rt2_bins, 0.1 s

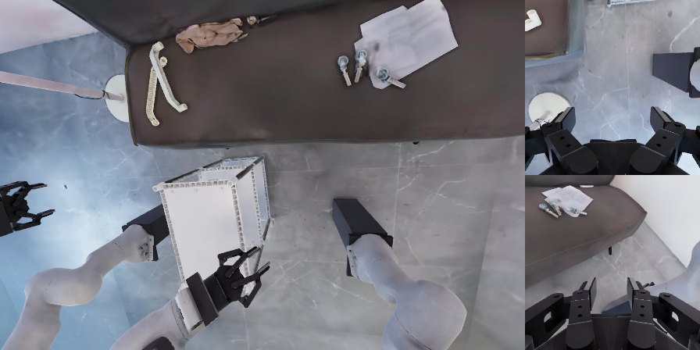R 196 -168 478, 29 -73 -61, -61 -64 47, 36. L 330 572 416, 1 0 -100, -100 3 -1, 85. Camera 513 -261 882, -22 17 -96, -5 -98 -17

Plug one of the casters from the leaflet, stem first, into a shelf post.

0 128 128 128 128 128 128 146 128 128 128 128 128 128 0
